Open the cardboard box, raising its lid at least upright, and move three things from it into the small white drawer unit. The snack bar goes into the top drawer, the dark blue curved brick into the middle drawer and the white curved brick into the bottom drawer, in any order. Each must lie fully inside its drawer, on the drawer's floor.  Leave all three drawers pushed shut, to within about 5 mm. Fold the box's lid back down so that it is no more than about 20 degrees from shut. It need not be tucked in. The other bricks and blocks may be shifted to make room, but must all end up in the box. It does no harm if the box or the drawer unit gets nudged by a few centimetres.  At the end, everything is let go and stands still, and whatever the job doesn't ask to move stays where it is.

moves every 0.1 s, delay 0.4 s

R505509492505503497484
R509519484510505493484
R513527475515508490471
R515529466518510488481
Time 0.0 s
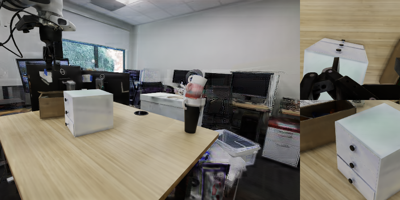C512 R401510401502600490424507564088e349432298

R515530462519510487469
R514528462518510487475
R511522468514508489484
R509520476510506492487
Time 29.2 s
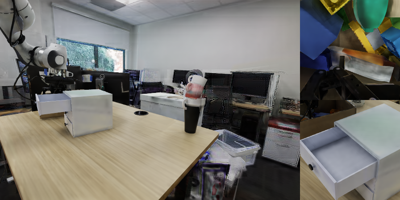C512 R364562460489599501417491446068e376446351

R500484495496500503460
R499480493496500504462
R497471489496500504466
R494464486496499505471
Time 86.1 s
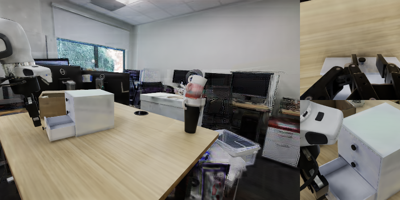C512 R396551379511599508437500578035e340439278

R474475535496502505500
R474490539495502506505
R474500543495502506505
R475506546495502506500
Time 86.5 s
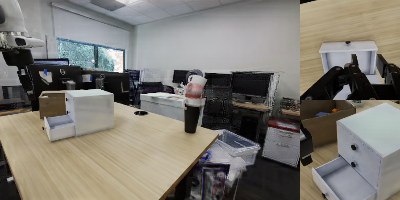C512 R391532384510599511439497579035e336443270

R482507536495502505500
R482508538496502505500
R482508541497502505500
R479508547498502505500
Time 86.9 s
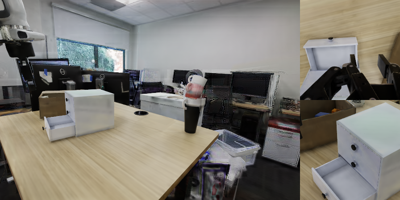C512 R384527394508599510440496580041e339439276

R483507538498501504500
R482508540498501504505
R481509542498501504505
R479509547498502504500
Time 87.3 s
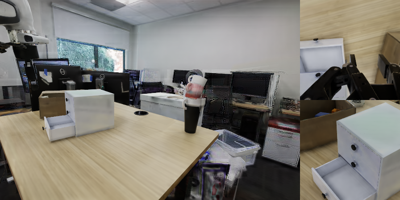C512 R379528405505600508442497582041e343434288

R483508537498501504500
R484509539498501504500
R485509541498502503500
R483509544498502503500
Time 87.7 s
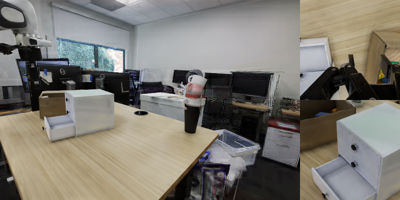C512 R373529416503600507443496582046e347432298

R487508538498501502500
R490508535498501501505
R494508531498501501505
R495507528
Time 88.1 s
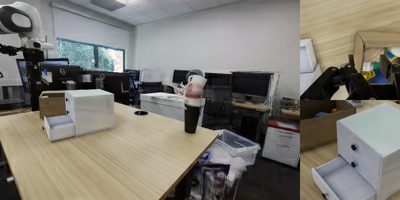C512 R368530425500600506444495583046e351431306

R496507524
R497507520
R498507517
R498506515
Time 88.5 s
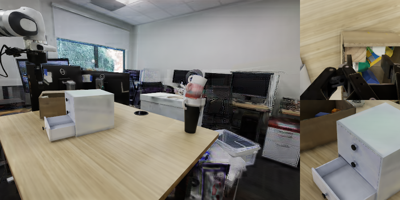C512 R364531434498600506445494584051e354431315

R499506513498500500500
R499506513
R499506512
R500506509
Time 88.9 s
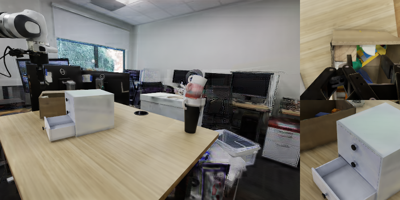C512 R362532439497600506446493584051e357432320

R501505506
R502505504
R503504502
R503504501
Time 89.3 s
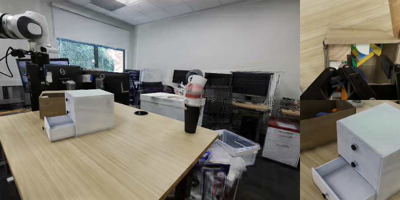C512 R360532442496600506446493584051e358432323

R503504501
R503504500
R502503500
R502502499
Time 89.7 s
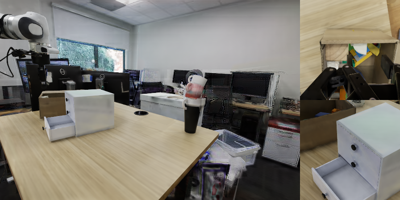C512 R360532443496600506446493584051e358433324

hold
hold
hold
hold
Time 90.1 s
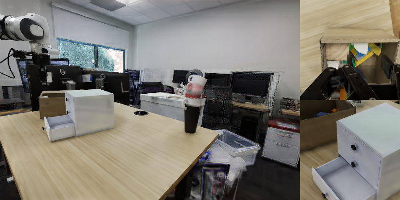C512 R361534443497600505446495584051e359433325

hold
hold
R500510499
R500519498
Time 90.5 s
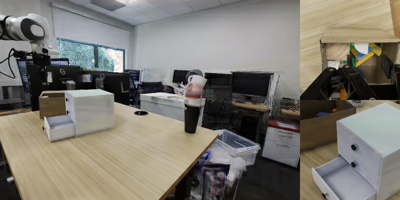C512 R361534443497600504446495584051e359433326

R500524498
R500527499501499500500
R500526500
R500523501
